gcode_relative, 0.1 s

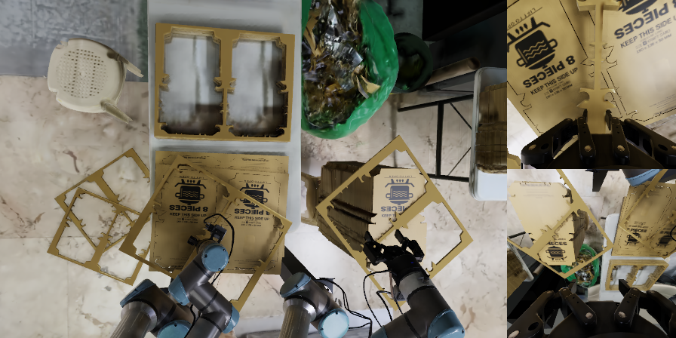R 374 -318 1181, 50 1 -87, -1 100 1, 88. L 254 178 811, -16 10 -98, -52 -85 0, 40. Camera 604 196 2089, -5 -16 -99, 0 -99 16

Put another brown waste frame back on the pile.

T2 G91 G1 X0.0 Y0.0 Z5.3 A0.0 B0.0 C0.0 S0.0
